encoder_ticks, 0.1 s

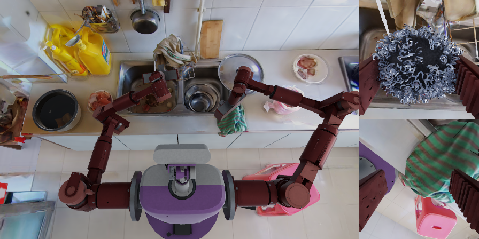R joints 23 56 1 -104 96 93 29, 399 -238 148, 0 0 -100, 64 -76 0, 58. L joints -3 95 -35 -88 -38 112 -72, 579 81 252, 52 -5 -85, 6 -99 10, 54. Camera 12 2 1221, 32 0 -95, -2 -100 -1
2310,2680,2061,867,3136,3108,2382,58,2010,3127,1654,1048,1610,3328,1230,54

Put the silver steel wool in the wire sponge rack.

2310,2680,2061,867,3136,3108,2382,58,1941,3191,1770,1103,1583,3305,1128,13
